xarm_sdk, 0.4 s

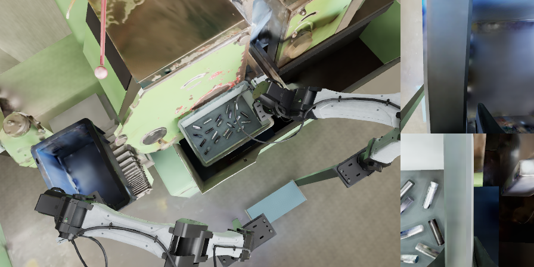R 357 -34 378, 52 13 -85, 4 -99 -13, 12. L 297 566 475, 6 23 -97, 100 0 6, 15. Camera 126 230 1274, 27 -5 -96, -52 -85 -10
right.set_servo_cartesian([356.8, -34.0, 378.4, -171.5, -31.1, -2.3])
right.set_gripper_position(107)
left.set_servo_cartesian([296.6, 566.2, 475.3, 176.4, -13.5, 90.8])
left.set_gripper_position(127)

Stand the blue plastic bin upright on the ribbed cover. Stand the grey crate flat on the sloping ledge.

right.set_servo_cartesian([350.1, -50.0, 297.7, -175.2, -30.3, -0.4])
right.set_gripper_position(0)
left.set_servo_cartesian([296.3, 566.7, 464.3, 177.4, -12.3, 90.9])
left.set_gripper_position(0)
